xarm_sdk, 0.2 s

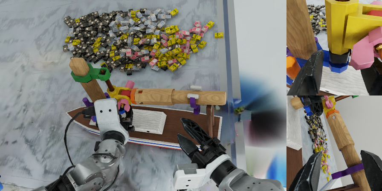R 278 -123 165, 72 70 2, 22 -26 94, 49. L 364 46 123, 96 13 -26, 14 -99 -1, 41. Camera 0 -198 717, 53 25 -81, 14 -97 -21
right.set_servo_cartesian([277.7, -123.2, 165.4, 88.5, -19.5, 134.6])
right.set_gripper_position(508)
left.set_servo_cartesian([364.2, 45.6, 123.3, -178.9, -74.9, 6.9])
left.set_gripper_position(424)

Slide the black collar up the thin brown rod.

right.set_servo_cartesian([273.5, -123.1, 161.6, 89.0, -20.4, 134.5])
right.set_gripper_position(521)
left.set_servo_cartesian([366.9, 46.6, 120.6, -179.6, -74.6, 7.6])
left.set_gripper_position(416)
